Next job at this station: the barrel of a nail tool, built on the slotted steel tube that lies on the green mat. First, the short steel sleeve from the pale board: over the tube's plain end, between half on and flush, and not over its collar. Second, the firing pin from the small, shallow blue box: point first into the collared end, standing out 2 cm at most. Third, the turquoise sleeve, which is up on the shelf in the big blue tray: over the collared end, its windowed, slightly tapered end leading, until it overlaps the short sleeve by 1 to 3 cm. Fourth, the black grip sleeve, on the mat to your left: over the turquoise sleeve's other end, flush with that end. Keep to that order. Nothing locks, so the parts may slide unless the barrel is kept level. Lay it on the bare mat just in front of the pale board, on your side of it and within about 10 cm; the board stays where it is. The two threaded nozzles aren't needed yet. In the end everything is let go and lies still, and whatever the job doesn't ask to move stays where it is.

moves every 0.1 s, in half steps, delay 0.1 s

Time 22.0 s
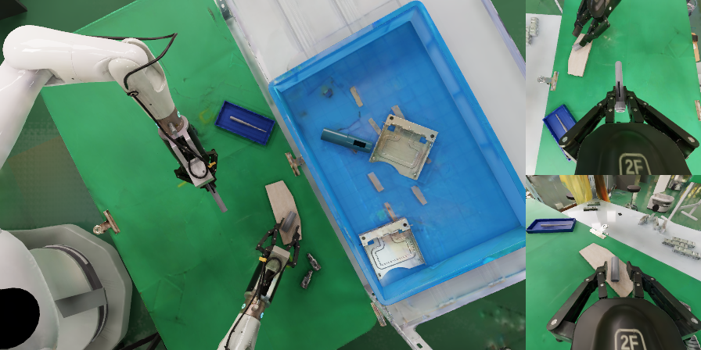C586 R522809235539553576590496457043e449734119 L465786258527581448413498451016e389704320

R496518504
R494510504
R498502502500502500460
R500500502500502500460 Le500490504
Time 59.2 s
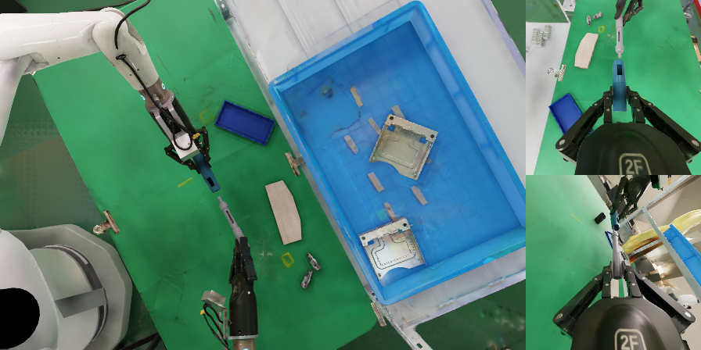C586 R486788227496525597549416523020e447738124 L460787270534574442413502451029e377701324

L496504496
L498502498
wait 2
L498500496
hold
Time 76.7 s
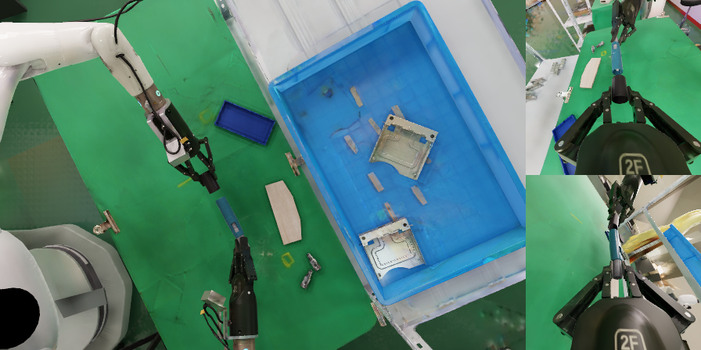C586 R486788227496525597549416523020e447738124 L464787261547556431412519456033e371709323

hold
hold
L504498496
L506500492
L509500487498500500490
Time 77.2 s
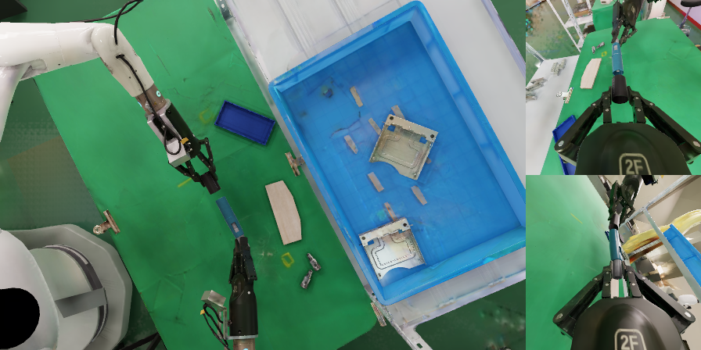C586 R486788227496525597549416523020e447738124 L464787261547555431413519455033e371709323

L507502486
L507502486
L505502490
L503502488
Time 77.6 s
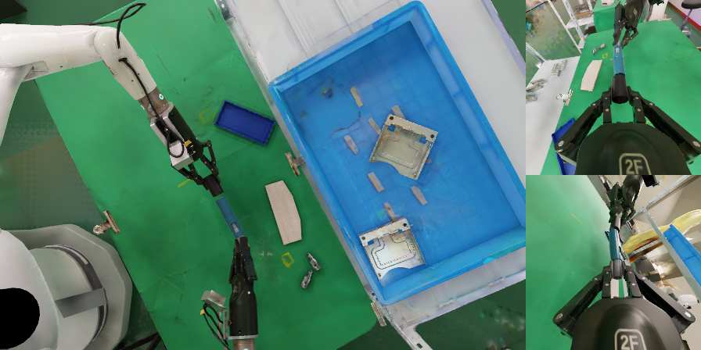C586 R486788227496525597549416523020e447738124 L466787259547554431413518455033e372710323

L503502490
L501502490
L500504492
L500506492
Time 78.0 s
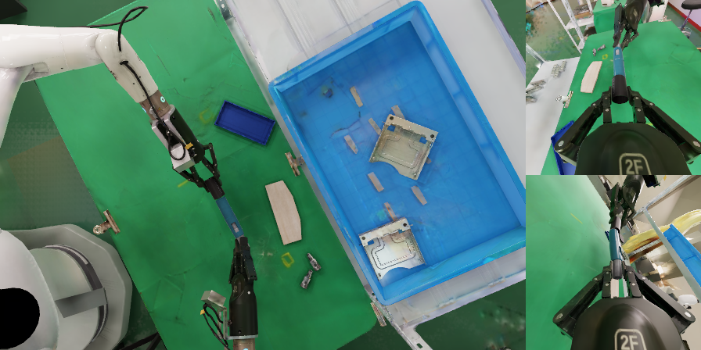C586 R486788227496525597549416523020e447738124 L467787257548554431413518455033e372710323

L498508494
L498508494
L498508494
L498508494
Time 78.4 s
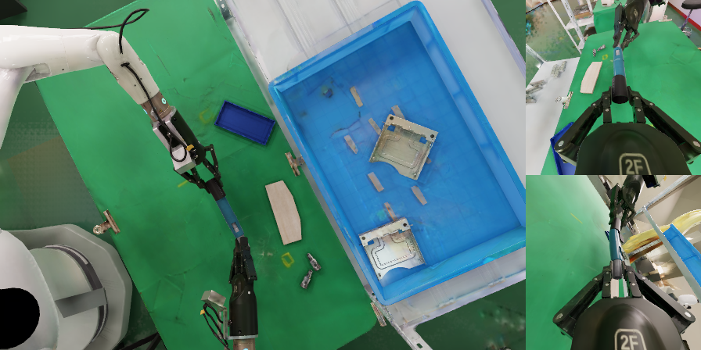C586 R486788227497525597549416523020e447738124 L468787257548554431413519455033e373710323

L496506494
L496506492498500500490
L499506490496500500490
R498496502 L501504488490502495490
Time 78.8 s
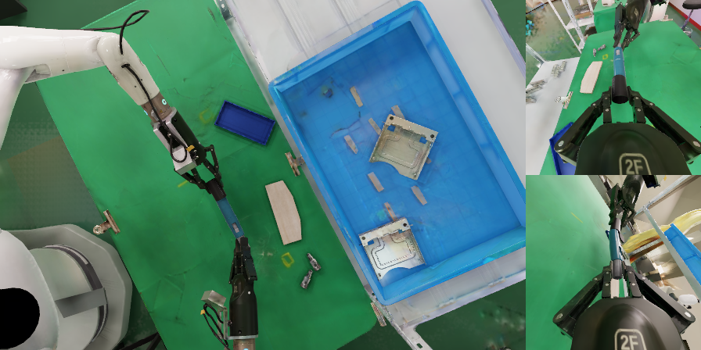C586 R486788226497526597549416524020e447738123 L468788256548554431413519454033e373711322

R498496502 L501504486485502491490
R498496502 L501504484480500493490
R498494504 L503502482480500493490
R498494504 L505500478482502493490
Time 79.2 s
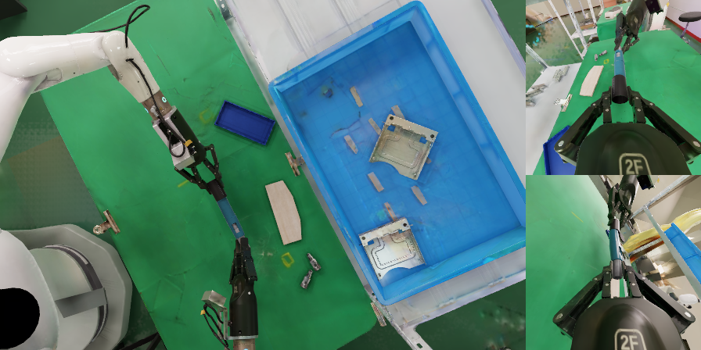C586 R486789226497526597550416524020e447738123 L468789256551544426414519452033e375718319

R496494504 L500500500500500500490
R494492506 L500500500500500500490
R494492506
R496496504 L500504494
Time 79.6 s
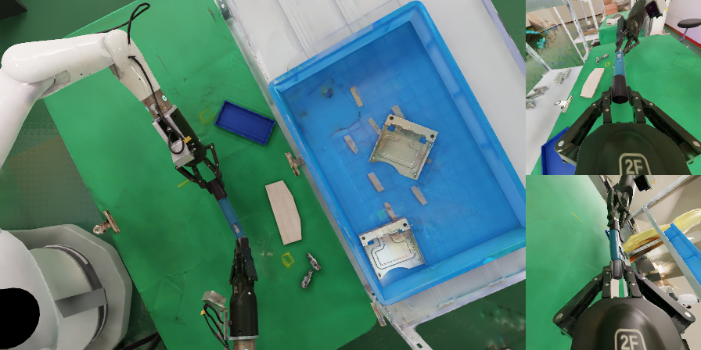C586 R486788226497526597549416524020e447738123 L469789257552541425415519451033e377720317

R498496504 L500502496
R498496504 L500502496
R498496504 L500502494
R496496504 L498502494
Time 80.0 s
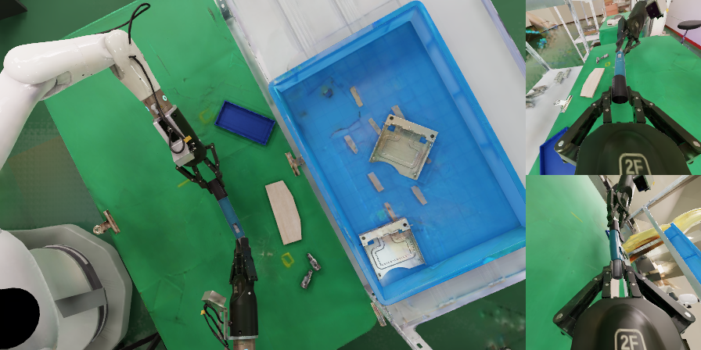C586 R486788226497526597550416524020e447738123 L469789257552540425415518451033e377721317

R498496504 L498502494
R498496504 L498502494
R498496502 L498502494
R498496502 L494498496
R498496502 L490496499
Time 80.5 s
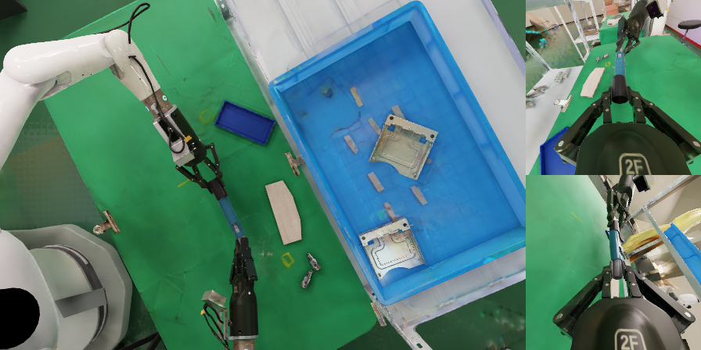C586 R486788226497526597549416524020e447738123 L469789257552540425415519451033e377720317

L486492503512502507490
L486488507525504514490
L489488509533506514490
R504506498 L494490508535504516490
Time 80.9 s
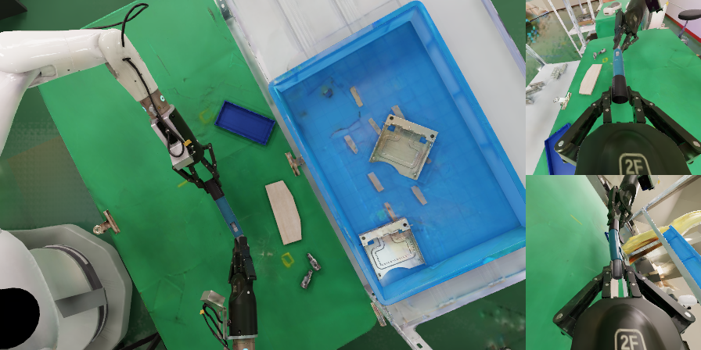C586 R485787227496524597549416523020e447738124 L467787257548552429413517454033e373713321

R502506498 L496496506522502507490
R502506498 L500500506508502498490
R500504496 L494510506
R500504496 L496504500
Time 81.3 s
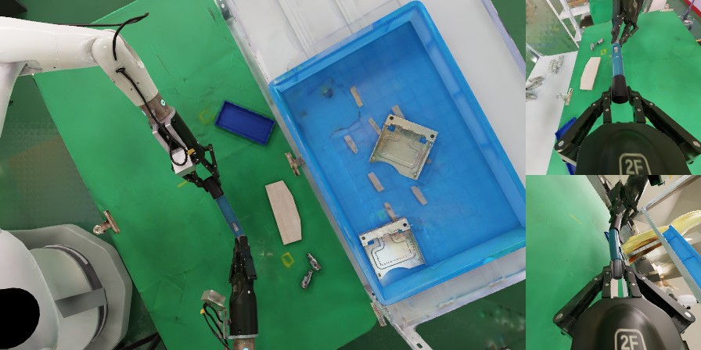C586 R486787227496524597549416523020e447738124 L467786258545562435412518456033e373704324

R498504498 L496504500
L496504500
hold
hold
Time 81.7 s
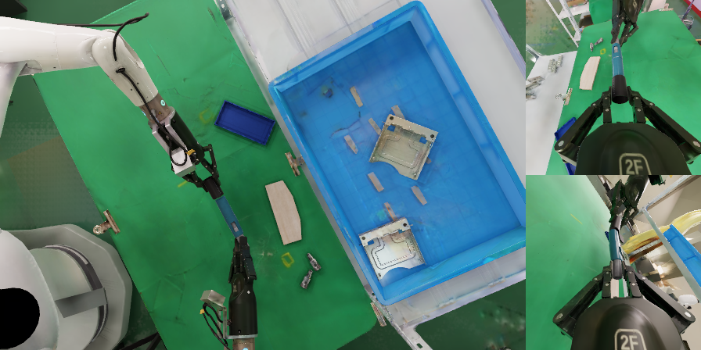C586 R486788227496525597549416523020e447738124 L466786258544562435412518457033e373704324

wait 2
L502500498
L504502496
L504500494
L504500494
L504502496
L504504496
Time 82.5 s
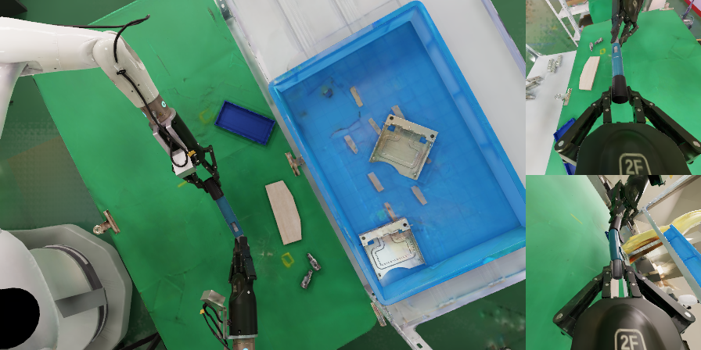C586 R486788227496525597549416523020e447738123 L466787257544562435412518457033e373704324

L502508500
L500510500
L500506500
hold
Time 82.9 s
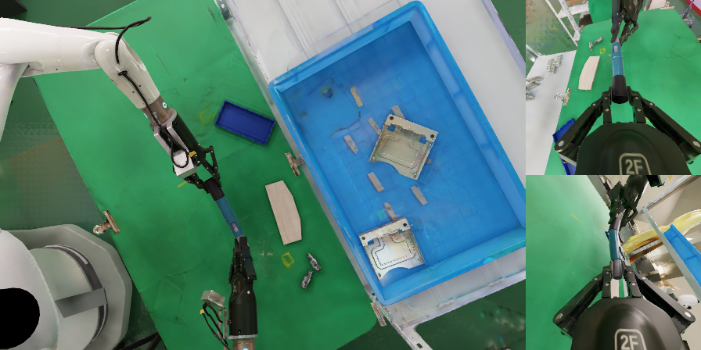C586 R486788227496525597549416524020e447738123 L467788257544562435412518457033e373705324

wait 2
L502502498494502496490
L502504496490502493490
L500504494486500495490
L500504494486500495490
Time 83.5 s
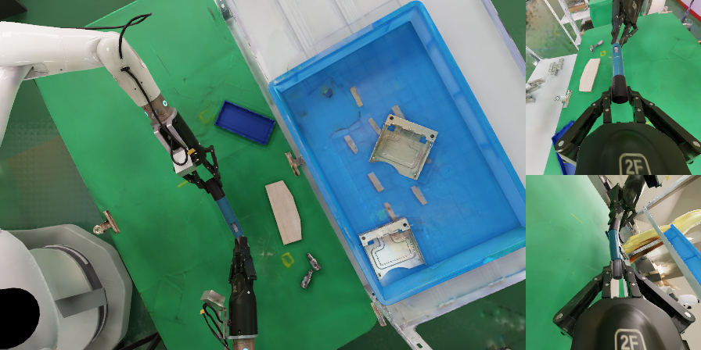C586 R486788227496525597549416524020e447738123 L467788257546558432412519457033e374708323

L500504492486498495490
L502504492486500495490
L502502492486500495490
L503502490486500495490
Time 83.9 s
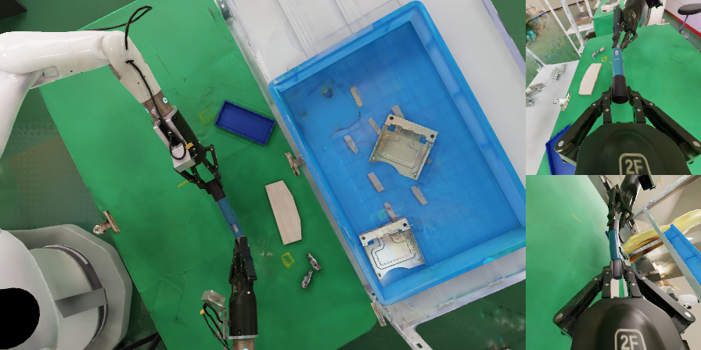C586 R486788227497525597549416524020e447738123 L468789256548549427413519455033e375715320

L503502488486500493490
L503502486486500493490
L503500484486500495490
L505500482486500495490
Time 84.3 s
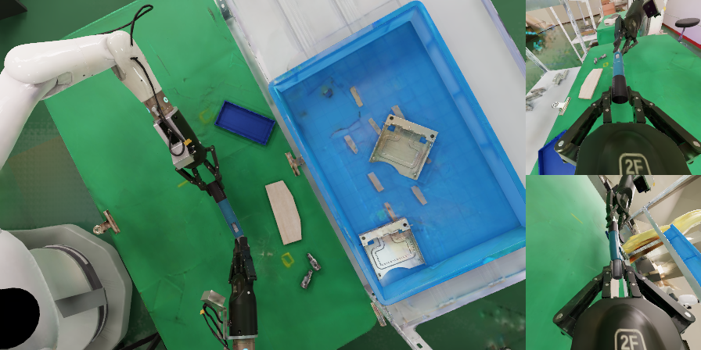C586 R486788227496525597549416524020e447738123 L468790255551540424414519453033e379721316

L507500482492500498490
L505498482
L507498484
L505500488
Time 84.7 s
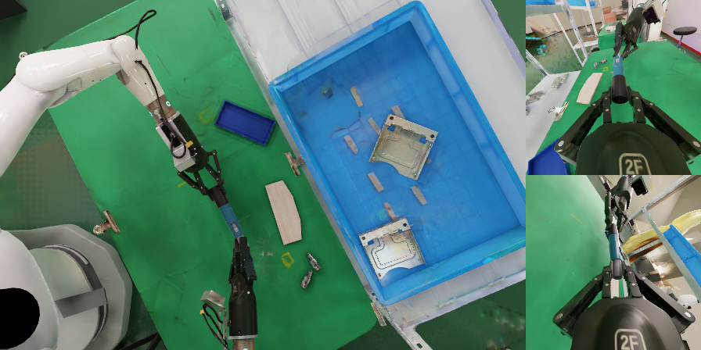C586 R486788227496525597549416523020e447738123 L470789251551536422414519452033e382724313

L505500486
L505500486
L505500486
L505500486
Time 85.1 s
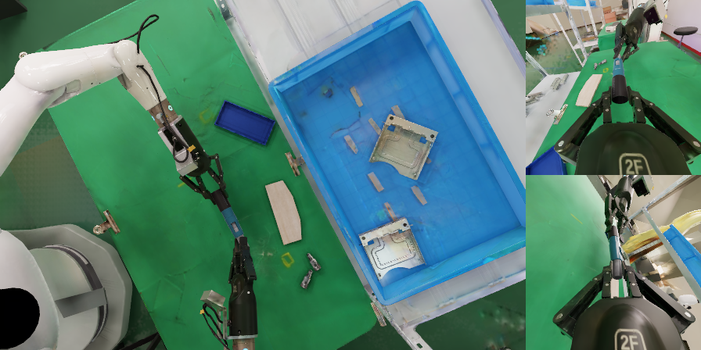C586 R486788227496525597549416523020e447738123 L471789249551536422414519452033e381725314

L505500486
L505500488
L505500488
L507500486
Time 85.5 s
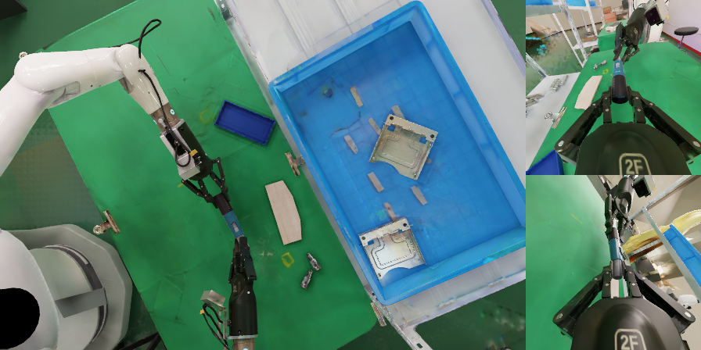C586 R486788227496525597549416523020e447738123 L473789246551535422414519452033e381725313

L505500486
L501500490
L498500496
hold
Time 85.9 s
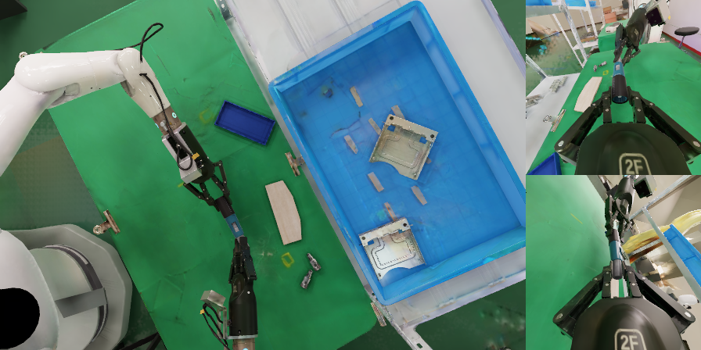C586 R486788227496525597549416523020e447738123 L474789245552535422414519452033e380725313

hold
L498502498
L500502496
L500500496
L500500496
L498500496500502498524
L498500498500502498524
